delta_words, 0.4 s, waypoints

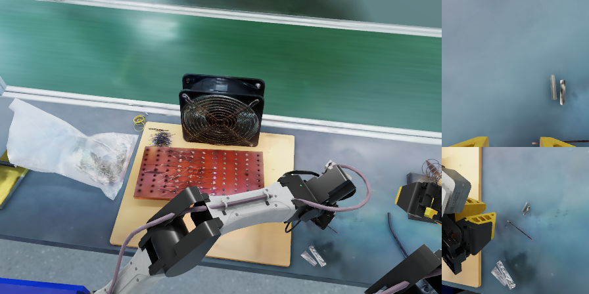R 390 742 346, -39 76 52, 85 52 -12, 94. L 238 908 429, 37 84 39, 73 1 -69, 24. Camera 968, 0 84 55, 100 0 0

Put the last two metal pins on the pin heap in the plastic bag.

R right 0 tipaway 0 L right 48 down 27 away 4 tipaway 1 cw 1 tipright 2 close 1
